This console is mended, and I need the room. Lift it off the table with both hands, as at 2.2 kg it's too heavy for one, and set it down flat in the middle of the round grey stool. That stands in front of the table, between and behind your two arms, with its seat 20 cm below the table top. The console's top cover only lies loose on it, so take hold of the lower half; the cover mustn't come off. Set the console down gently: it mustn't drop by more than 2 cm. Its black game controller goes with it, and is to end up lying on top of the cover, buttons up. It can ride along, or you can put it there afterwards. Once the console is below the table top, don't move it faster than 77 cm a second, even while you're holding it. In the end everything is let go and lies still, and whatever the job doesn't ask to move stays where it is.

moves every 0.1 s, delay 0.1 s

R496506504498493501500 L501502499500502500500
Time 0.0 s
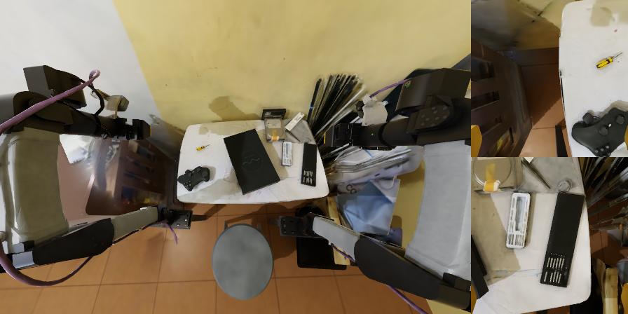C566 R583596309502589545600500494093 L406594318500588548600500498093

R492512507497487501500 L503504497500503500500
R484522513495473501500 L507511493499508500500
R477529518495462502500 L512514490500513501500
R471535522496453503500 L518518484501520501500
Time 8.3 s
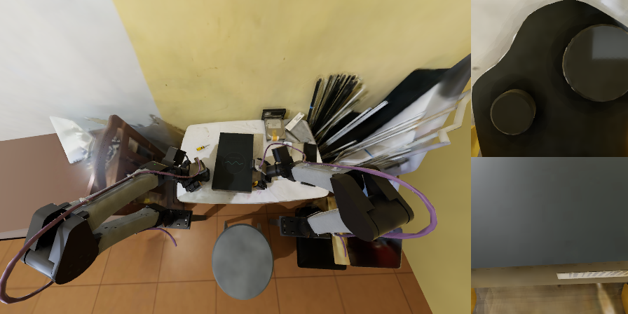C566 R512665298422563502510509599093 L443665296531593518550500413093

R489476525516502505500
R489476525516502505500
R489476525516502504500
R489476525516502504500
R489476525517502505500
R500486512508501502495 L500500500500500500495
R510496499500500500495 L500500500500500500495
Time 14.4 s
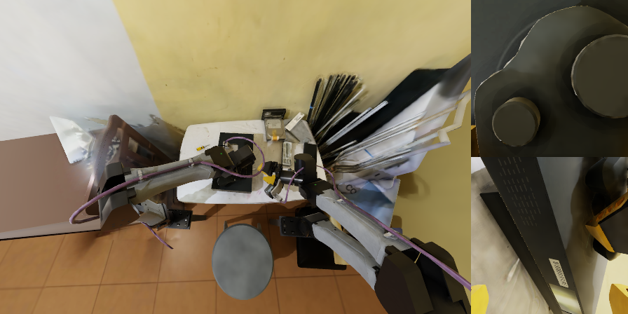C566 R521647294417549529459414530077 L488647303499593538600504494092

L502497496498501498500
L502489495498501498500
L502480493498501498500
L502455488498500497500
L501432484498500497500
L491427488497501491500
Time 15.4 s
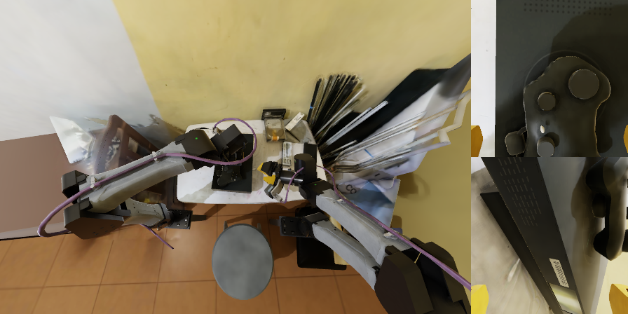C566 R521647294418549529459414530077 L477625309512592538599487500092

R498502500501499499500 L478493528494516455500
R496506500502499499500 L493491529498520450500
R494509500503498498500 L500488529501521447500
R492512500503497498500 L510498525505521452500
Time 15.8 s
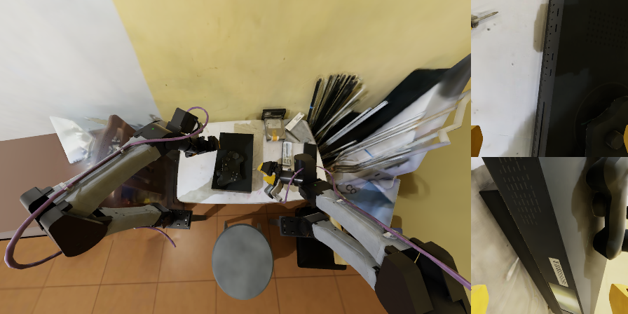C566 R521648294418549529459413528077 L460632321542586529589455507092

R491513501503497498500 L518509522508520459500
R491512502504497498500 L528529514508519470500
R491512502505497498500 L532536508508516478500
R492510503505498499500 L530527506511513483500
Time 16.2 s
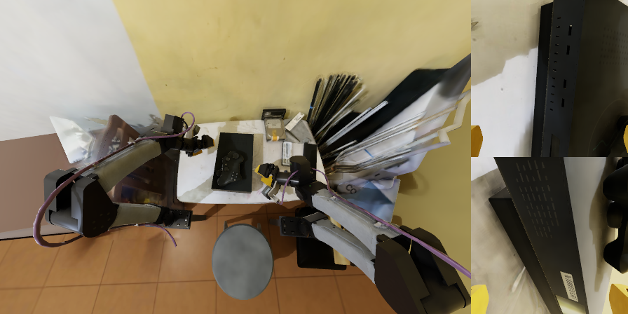C566 R518652293418550528457414525077 L460648326563575522576435503092

R492509503505498499500 L527518507512510485500
R494506503504498499500 L524504507512509486500
R495504503504499499500 L521499504510508488500
R497503502 L517498498505507491500
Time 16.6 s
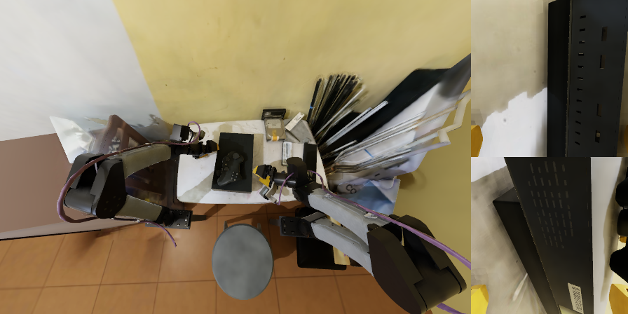C566 R517654294418549529456413522077 L464655330568568527571430495092

R497503501 L513498494502507493500
R498504501 L511498491500506494500
R498504500 L510498490500506495500
R498504499 L510498490499506495500
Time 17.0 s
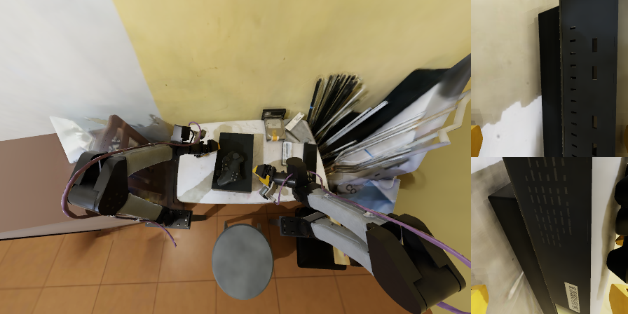C566 R516654294418548530456413520077 L464655330570566528570429492092

R498504499 L510498490499506495500
R498504499 L510498490499506495500
R498504499 L510498490499506495500
R498504499 L510498490499506495500
R498504499 L510498490499506495500
R499504499 L509498489499505495500
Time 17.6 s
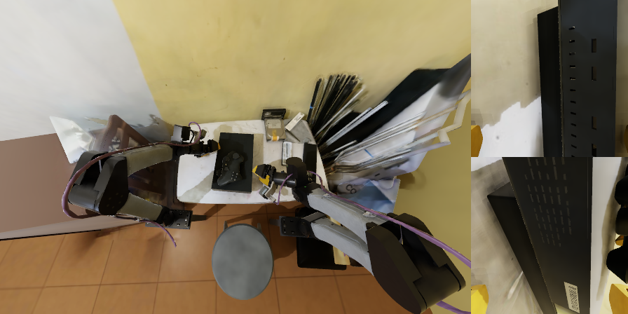C566 R516654295418548530456413520077 L465655331570566528570429492092

R499504499 L509498489499505496500
R499503499 L508498490499505496500
R499502499 L507498490498505496500
R499503499 L506498491498504497500
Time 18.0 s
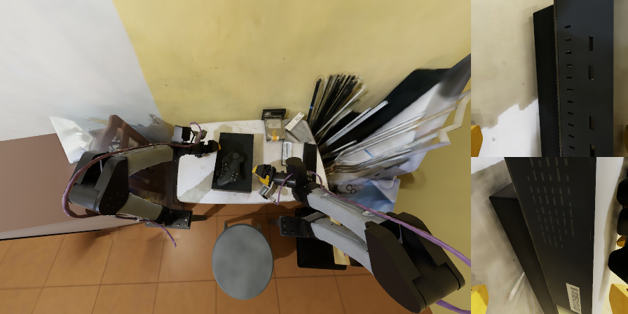C566 R516654294418549530456413520077 L465655330571565528569428491092

R499502499 L506498491498504497500
R499502499 L506498491498504497500
R499502499 L506498491498504497500
R499502499 L506498491498504497500
R499503499 L505498491498504497500
R499502499 L503498492498504497500
L502498494498503497500
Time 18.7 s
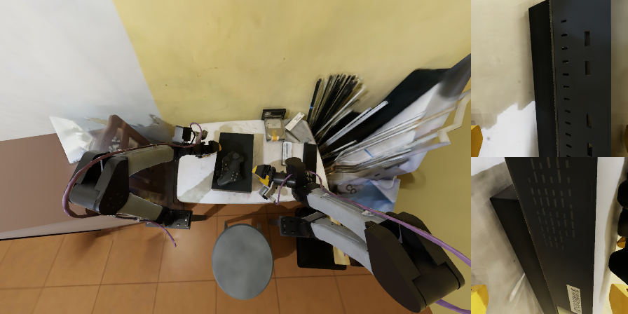C566 R516654294418549529455413520077 L466655329572564527569428490092

L502497495499503498500
L501497495499502498500
L501497496
R499500501 L503497497
R498500502 L505497498
R495500505501499500500 L511497500
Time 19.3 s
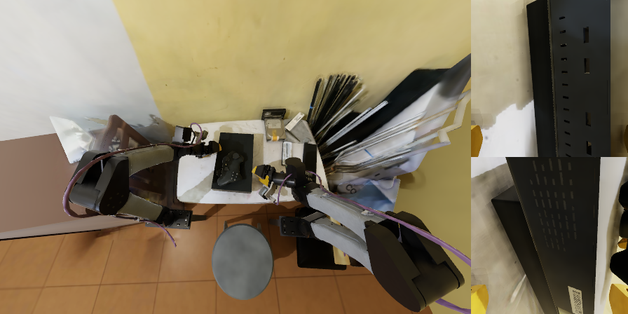C566 R516655294418549529455413520077 L467655329572564526568427490092

R493498508502499500500 L517496503
R490495510504498500500 L522496503
R487491513506498500500 L523496505
R481491513508497499500 L522496505
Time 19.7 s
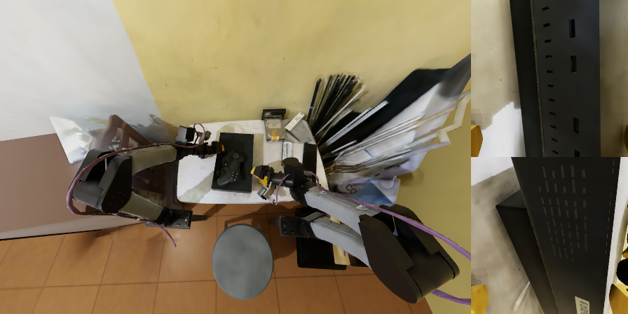C566 R514656294418550527453414520077 L472655328574563522566426489092

R477491513510497498500 L522495507
R477491512510497498500 L519496507
R479491513510498499500 L517496508
R485491513508500500500 L512495509502497500500
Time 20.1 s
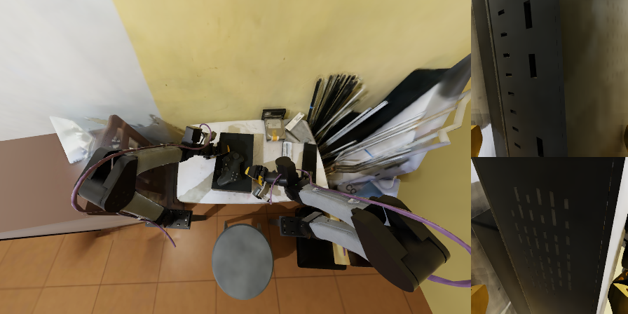C566 R507656294418551525450414512077 L478656327574563521566426489092

R489491513507500500500 L509495510502497500500
R493491511505501500500 L506496510502498500500
R495491510505501501500 L505496510502498501500
R495491510505501501500 L506495510502498501500
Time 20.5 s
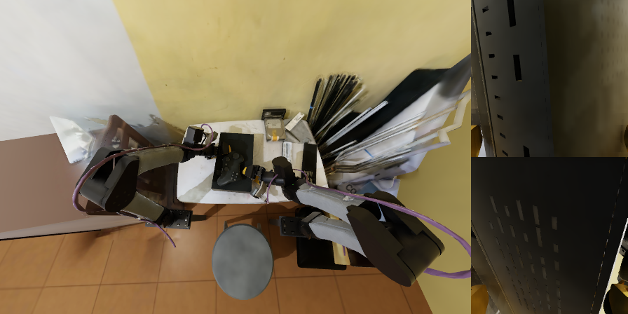C566 R506657295418551526450414510077 L479656327574563521566426489092

R495491510504500501500 L506495510502498500500
R495491510504500501500 L506495510502498500500
R495491510504500501500 L506495510502498500500
R495491510505501501500 L506495510502498500500
R495491510504501501500 L505496510502498500500
R500489504504500503495 L501493504502500499495
R505487498504499504495 L496490498503501497495
R505487498504500504495 L496491498503501497495
R503488497504499504490 L497491498503501497505
R502491500502499503490 L498491498502501498505
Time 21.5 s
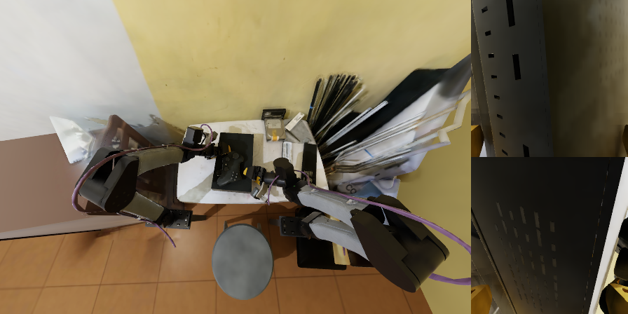C566 R507655294418550527451414509069 L479655327575562522566425489090

R501492501502499503490 L497491498
R498480507506499505490 L500483498502503496500
R496469512510499507495 L503476499504504494500
R490446519518498512490 L511460496506507490500
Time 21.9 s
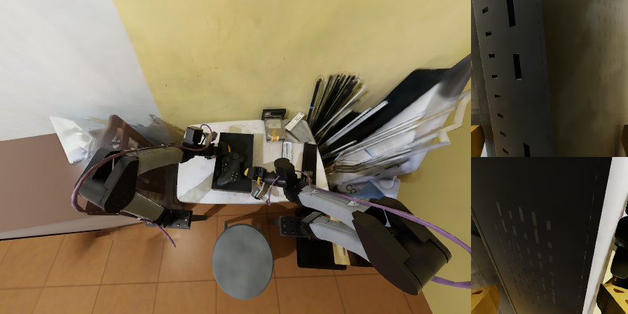C566 R507655294417549528451413508059 L478655327575562522565425489088

R484425526526497517490 L519445495509511486505
R480402528532496521490 L525428491511515482500
R476380530539494525490 L532413489513518477505
R477374529539494525495 L531408490513517477500
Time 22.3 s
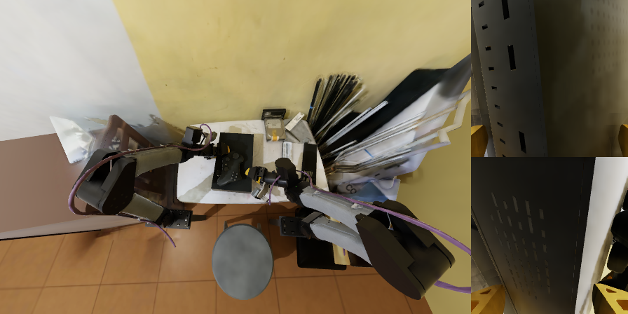C566 R508653294418549529451413508053 L478653325576562520565425488084

R477371528538494525495 L530407492513516478505
R477367527538493525495 L530406494514515478500
R477365527539493526505 L530401494516515478505
R476365528541493527500 L530398496519515476500
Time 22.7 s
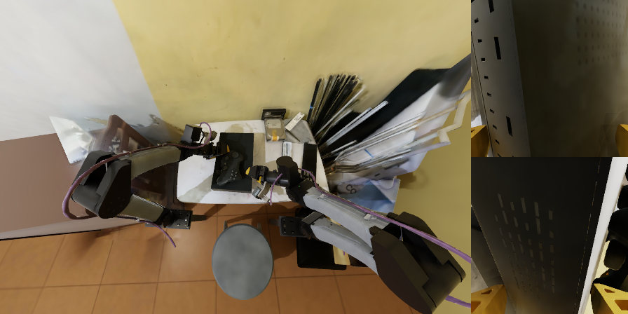C566 R508650294418550529450414509052 L478651324575563518565425490080

R476366528542493527500 L532396498520516475505
R477371528543494527500 L533397499521516474500
R477372529543494527500 L534398500522516474505
R477374529543494527500 L534398500523516473500
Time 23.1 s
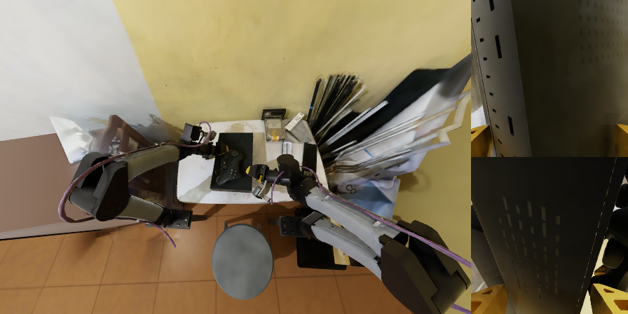C566 R508647294418550528450414510051 L477650324574565517567426493076

R477375529543494527500 L534399500523516473505
R477375529543494527500 L534399500523517473500
R477375529543494527500 L535398500523517473500
R477375529543494527500 L535398500523517473500
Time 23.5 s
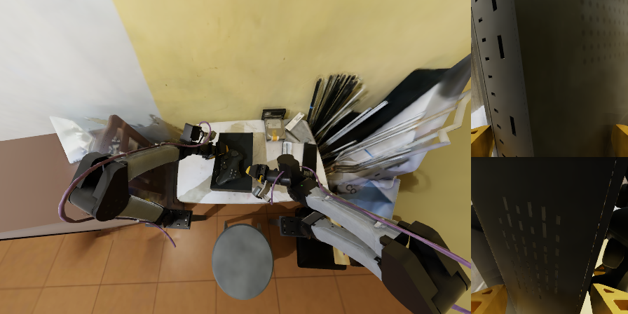C566 R508647294418550528450414510051 L477650324574566517567426493075

R476375529544494527500 L535398500523517473500
R477375529544494527500 L535394500524517473500
R477375529544494527500 L534389500526517472500
R477375529543494527500 L534385500527517472500
R477376529543494527500 L534382499528517471500
R477377529543494527500 L535383499528517471500
R477379529543494527500 L536383499528518471500
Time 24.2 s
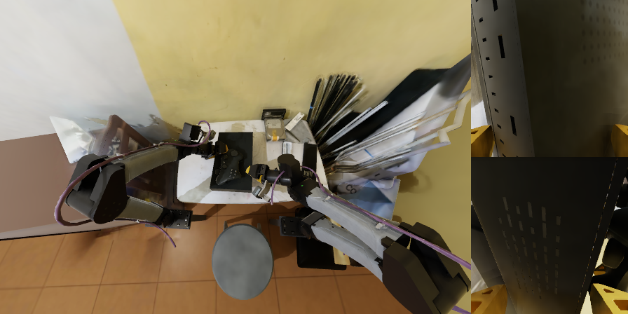C566 R508645294418549528451413509051 L477649324573566518568427493075

R478380528542494526500 L536386499527518471505
R478381528542494526500 L536387499527518470500
R478381528542494526500 L537387499527519470500
R478381528542494526500 L537387499527519470500
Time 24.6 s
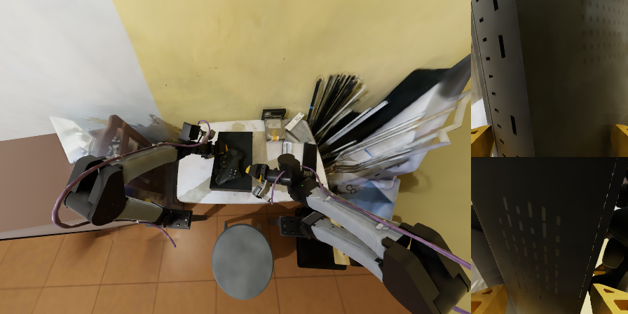C566 R508645294418549528451413509051 L477648324573566518568427493075

R478381528542494526500 L537387499527519470500
R478381528542494526500 L537387499527519470500
R478381528542494526500 L537387499527519470500
R478381528542494526500 L537387499527519470500
R478380528543494526500 L537387498527519471500
R478379528543494527500 L538387497526519471500
R478379528544495527500 L538387496526519472500
R478379528544495527500 L538388495526520472500
R478378527544496527500 L538388494525520472500
R479378527544497527500 L539389492525520472500
R479378526544498528500 L538390489524521472500
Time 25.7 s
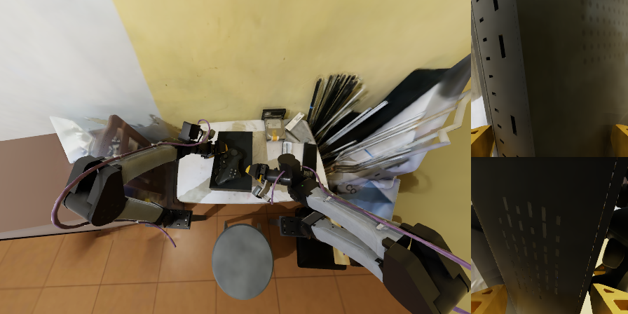C566 R507644294417548528452413509051 L477647324572566518568427493075

R479378524543499528500 L538391486523521473500
R479376521542500528500 L538392481522522473500
R480375519542502528500 L537394477521523473500
R480372515542503529500 L537394471520524473500
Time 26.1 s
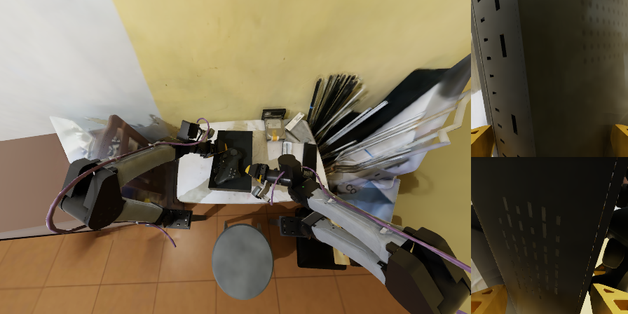C566 R507643293417547529453412509051 L476645323572567519569428492074

R481370513541505530500 L536396466518525473500
R482365509540507532500 L535397460517525474500
R483360507539509534500 L535398456516526474500
R485356505537511536500 L534399453515526474500
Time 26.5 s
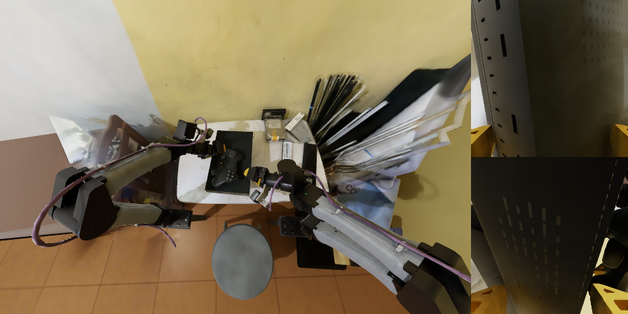C566 R505639289418547532454412510051 L475640320572567518569429489074

R486354504536513538500 L533402451514527473500
R487352503534514541500 L532406450513527473500
R489351503532516543500 L531409449512527473500
R491351503529517544500 L531412448511527473500
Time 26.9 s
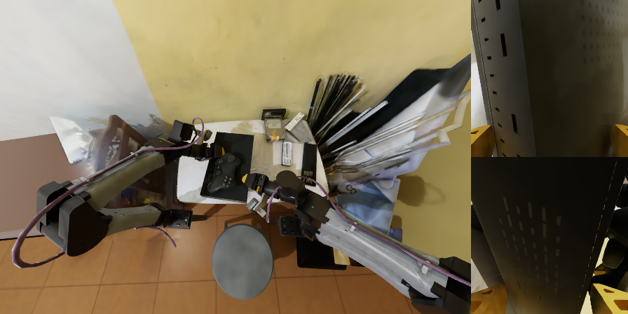C566 R502633280419546537455411512051 L474635312572568515569429485074

R492351503527518546500 L531415447511527472500
R494354504524519547500 L530418447510526472500
R494357505520520548500 L529421447509526472500
R495362505517520548500 L529425447508525472500
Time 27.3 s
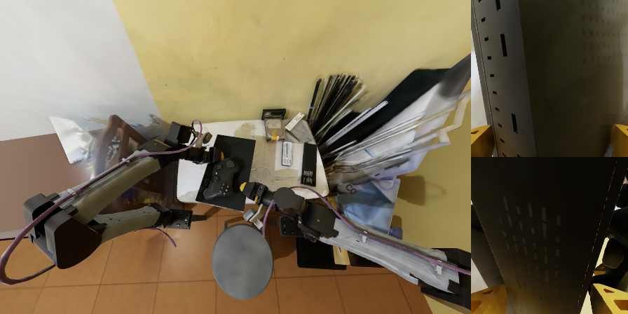C566 R500631272421545542457411513051 L474632306572568511569430480074

R495366505513521548500 L529427447507525472500
R495373506511521546500 L529429449507524472500
R494379507508522544500 L529430450506523472500
R494385507507521542500 L529430452507522471500
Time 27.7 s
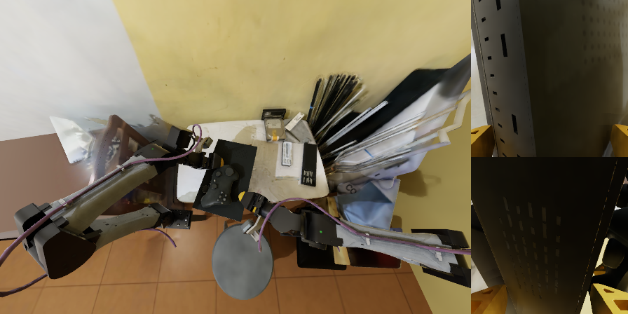C566 R499631264423544545457411515051 L475632300572569507568430478074

R493391506505521541500 L529431455507521471500
R492396506504521540500 L529431457508520471500
R492401506502521539500 L530430459509519471500
R493404506501521538500 L531429461510517470500
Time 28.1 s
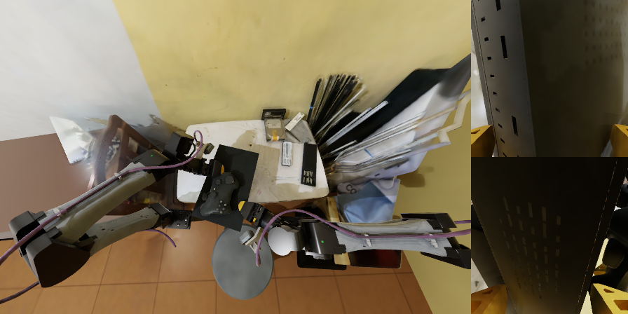C566 R499632256425545548457411515051 L476632292573569503567430476074

R494407507501521537500 L532427463511516470500
R496411507501521535500 L533426464511515469500
R497414508501521534500 L534424466512515468500
R498417508501521533500 L535423467512514468500
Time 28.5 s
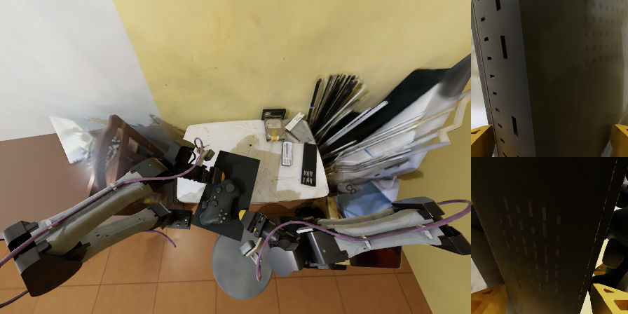C566 R500632250424545548457411515051 L476633286572569503568430476074

R499420507501521532500 L535421467512513467500
R501423506501521531500 L537419467512512466500
R502426506501520529500 L537417468512510465500
R503428505502520529500 L539414468511509463500
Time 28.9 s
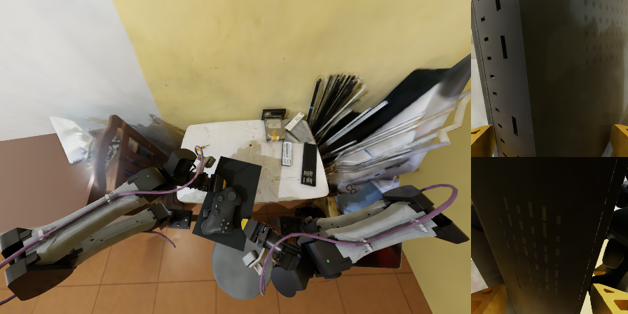C566 R502633242423545546457411514051 L478634278572569504568430477074

R504431505503520528500 L540410469512508462500
R504433502505520528500 L542407468511507460500
R505434501506519528500 L543403467510505458500
R504436498508517528500 L544400465508504456500
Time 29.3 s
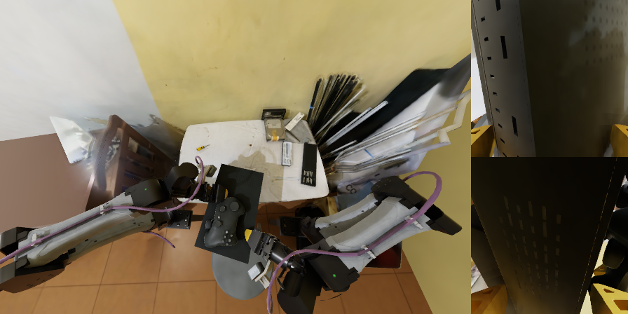C566 R505633234422545544456411513051 L480634269572569506569430479074

R503436495509515528500 L546396465506502454500
R502437492511513528500 L548396463503501454500
R500438489513510527500 L551396462500500453500
R499441486514507526500 L551398459497499453500
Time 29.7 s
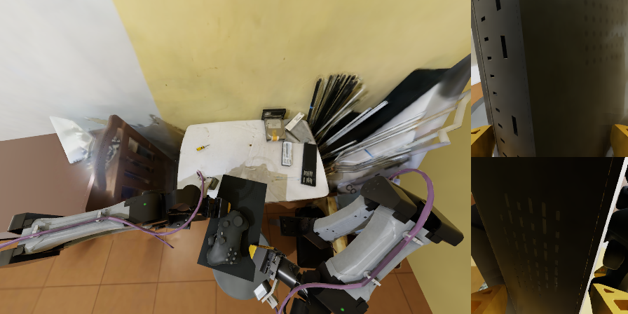C566 R508634222421546542456411513051 L483635256572569507569431479074

R497443484515504526500 L552398458494497452500
R496448482516502524500 L552398456491496453500
R495451481516499522500 L552398455488495453500
R494454481516498520500 L551400454486495453500
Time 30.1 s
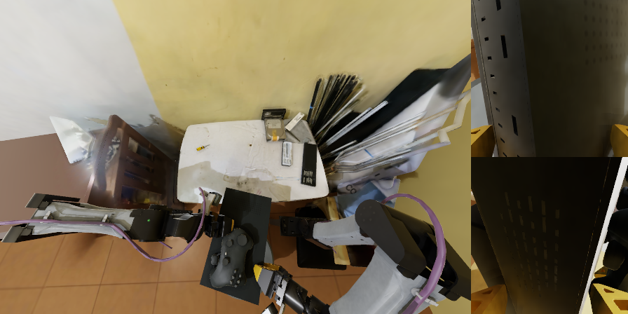C566 R511636210421546541455411513051 L486637245572569508569430479074

R493456482516497518500 L551400453483494454500
R492458482517496517500 L551403453482494455500
R491461483517495516500 L550406451480494456500
R489464484518495516500 L549410452479494457500
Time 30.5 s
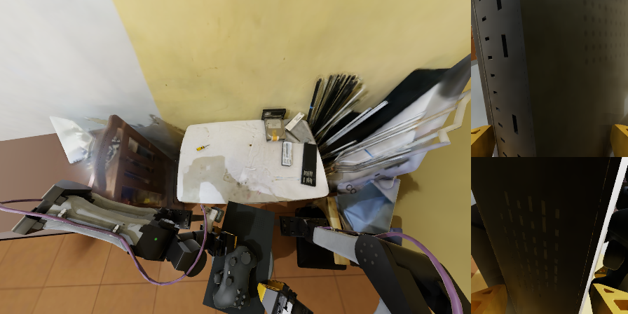C566 R514640198421546541455412513051 L488641232572569508569430480074

R488466485517495516500 L548412452478494458500
R486469486517494516500 L546416454478494459500
R485471488516494516500 L546419455477493459500
R484473490516494515500 L545423456477493460500
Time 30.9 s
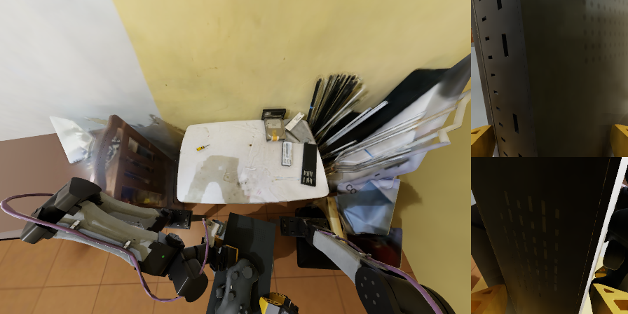C566 R515646188420545540456411513051 L489647222573568509568430480073

R483476490516494515500 L544427456476493461505
R481477492516493515500 L543431458475493462500
R481478494516493515500 L543433458475492462500
R481477497516493515500 L542434460476492463500
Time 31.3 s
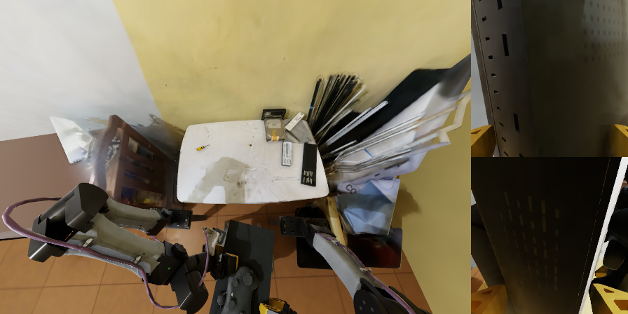C566 R515653182420545539456411513051 L489654216573568510568430480073

R481476498517493515500 L542434461476493464500
R481474501517494515500 L542433463476493464500
R481473503518494515500 L542433465477493465500
R481470505518493515500 L543432466477493466500
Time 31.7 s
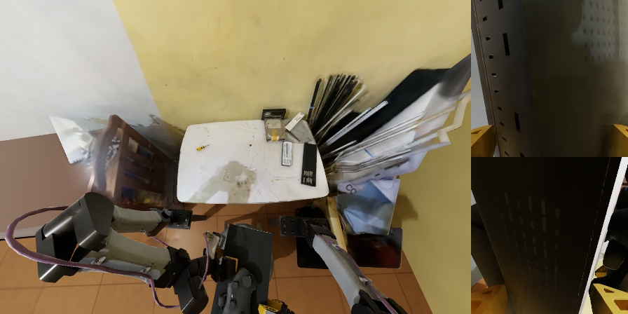C566 R515660178420545538456411513051 L488661212573567511568429481072

R482468506518493515500 L543431467477494466500
R482466507518493515500 L543429468478494466500
R482465509519494514500 L542429470479494467500
R482463510520494514500 L542427471479494467500
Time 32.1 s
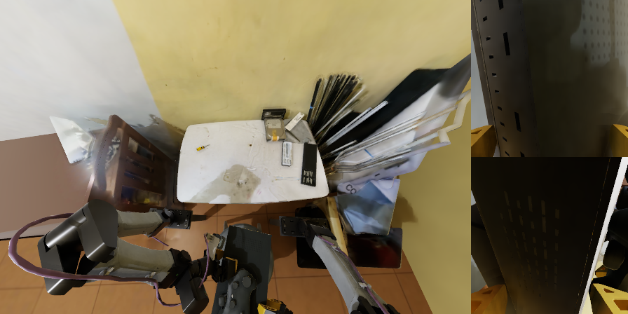C566 R515663177419546538456411513051 L488664211573567511568429482072

R482461511520494514500 L542426471479494467500
R482459511520494514500 L542424471479494467500
R482458511519494514500 L542423471479494468500
R482457511519494514500 L542423472479494468500
